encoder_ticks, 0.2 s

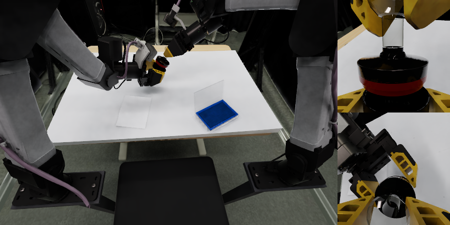R joints 24 124 104 -47 -51 -32, 390 8 153, -10 82 -57, 90 -17 -40, 32. L joints -21 113 45 46 44 18, 380 40 89, 38 -89 -27, -92 -38 -5, 52. Camera -99 47 462, 59 -7 -80, -7 -100 3
2324,3456,3229,1509,1466,1681,32,1808,3335,2562,2574,2546,2253,52

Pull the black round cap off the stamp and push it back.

2323,3455,3228,1509,1468,1680,0,1809,3334,2573,2573,2549,2254,12
